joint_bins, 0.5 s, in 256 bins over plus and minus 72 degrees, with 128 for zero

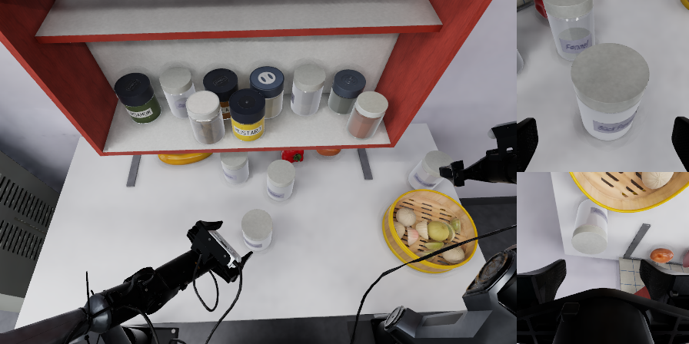R joints -45 90 -76 30 60 -61, 338 -489 212, 55 8 -83, -17 98 -2, 98. L joints -48 68 -18 -4 -14 1, 206 64 130, 55 -62 -56, -74 -67 1, 98. Camera -5 1 803, 51 -1 -86, -3 -100 -1

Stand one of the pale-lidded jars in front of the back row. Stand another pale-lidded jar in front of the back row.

121 150 125 145 127 94 254 128 128 128 128 128 128 254
